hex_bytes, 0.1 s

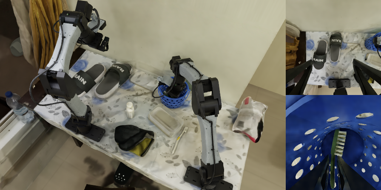R 155 984 730, -15 99 -3, 57 11 82, 22. L -212 714 834, 19 88 44, 91 1 -42, 98. Camera 1028, 0 80 61, 100 0 0

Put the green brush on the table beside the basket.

8028077FC8068077FADB7800800800800800800000
